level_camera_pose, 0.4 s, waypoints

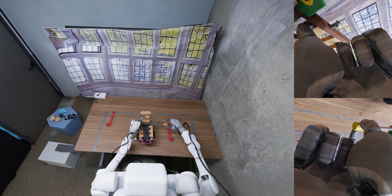R 215 1144 627, -51 83 23, -12 19 -97, 13, tips -49 -157 229, -47 -177 229, -23 -147 130, -4 -151 127, 16 -156 123. L -28 1094 653, 25 43 87, -3 -89 45, 63, tips -75 131 225, -77 209 224, -30 149 127, -9 149 125, 11 154 120. Camera 1293, 1 76 65, 100 -1 0
R554786407449583523488519403013t500500500i500500500m500500500r500500500l500500500 L493773413525543587497411545063t500500500i500500500m500500500r500500500l500500500

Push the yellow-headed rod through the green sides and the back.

R551786407449583523488519403000 L493774413525544586497411546020
